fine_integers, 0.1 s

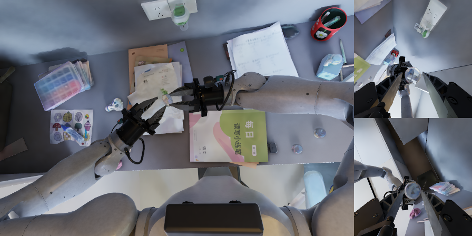R 302 112 265, -6 97 25, 87 17 -46, 37. L 290 148 265, 60 -80 2, 38 31 87, 47. Camera 152 -14 876, 15 18 -97, -6 -98 -19
30169,11166,26538,-11509,-7399,-8625,3712,28964,14831,26502,12982,8521,1043,4711

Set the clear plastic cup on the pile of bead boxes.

30157,11167,26551,-11520,-7402,-8617,3518,29118,13606,26923,12960,8486,1018,4720
